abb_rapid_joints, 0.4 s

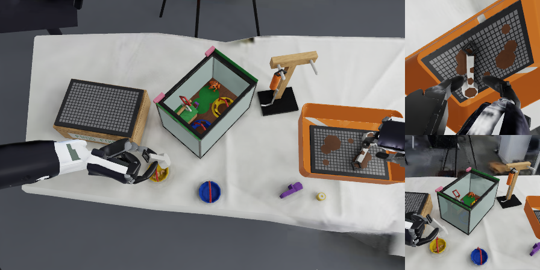R joints -67 -60 93 -47 50 -39 -26, 428 -395 66, 14 13 -98, 45 88 18, 26, tips 20 1 148, 13 51 146, 0 30 93, -13 21 91, -33 33 92. L joints -86 67 -114 -100 -96 35 43, 329 111 115, 36 -76 -54, -92 -39 -7, 8, tips 18 19 145, 29 54 135, 28 31 78, 40 30 74, 52 31 72. Camera 143 -19 770, 37 5 -93, 12 -99 0
T_ROB_R: MoveAbsJ [-66.6,-60.2,92.6,-46.6,49.6,-39.2,-25.9], vmax, fine, tool0;
T_ROB_R: g_MoveTo 26.3;
T_ROB_R: Set_thumb [20.1,1.3,148.1];
T_ROB_R: Set_index [12.6,50.5,146.0];
T_ROB_R: Set_middle [-0.2,29.8,92.7];
T_ROB_R: Set_ring [-13.2,20.6,91.1];
T_ROB_R: Set_little [-33.4,32.7,92.3];
T_ROB_L: MoveAbsJ [-86.4,67.0,-114.1,-100.1,-95.5,34.9,42.7], vmax, fine, tool0;
T_ROB_L: g_MoveTo 8.2;
T_ROB_L: Set_thumb [17.5,19.5,145.4];
T_ROB_L: Set_index [28.6,54.3,135.3];
T_ROB_L: Set_middle [28.1,31.4,78.4];
T_ROB_L: Set_ring [39.8,30.2,74.4];
T_ROB_L: Set_little [51.6,31.5,72.3];

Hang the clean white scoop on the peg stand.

T_ROB_R: g_MoveTo 30.0;
T_ROB_R: Set_index [12.6,49.7,145.8];
T_ROB_L: MoveAbsJ [-101.9,68.0,-121.8,-103.9,-107.4,34.8,32.9], vmax, fine, tool0;
T_ROB_L: g_MoveTo 0.0;
T_ROB_L: Set_thumb [17.6,19.0,145.6];
T_ROB_L: Set_index [28.6,54.4,135.3];
